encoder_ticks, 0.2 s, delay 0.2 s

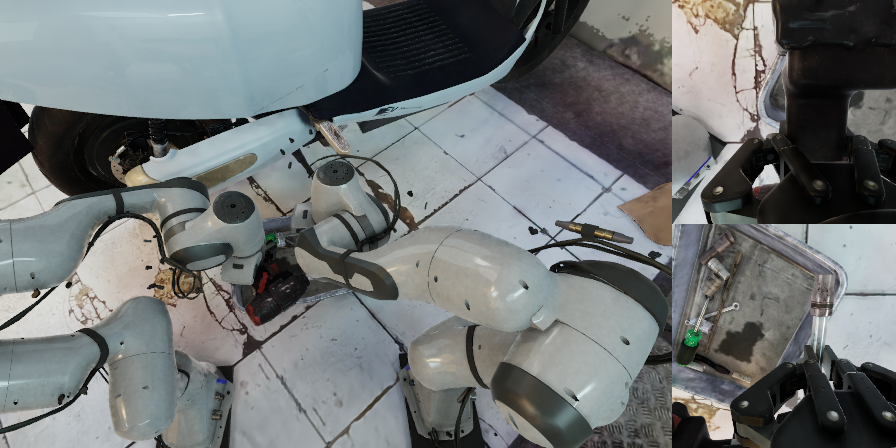R joints 22 -29 22 -159 18 131 -96, 253 -53 197, -3 4 -100, -82 -58 0, 16. L joints -78 -53 44 -169 45 116 72, 239 139 183, 7 7 -99, 57 -82 -1, 57. Camera -180 -39 1113, 51 -3 -86, -7 -100 0
2304,1714,2303,236,2253,3534,952,16,1159,1450,2553,129,2566,3372,2867,57

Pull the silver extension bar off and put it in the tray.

2285,1712,2268,231,2235,3534,913,0,1171,1417,2550,113,2575,3358,2865,16
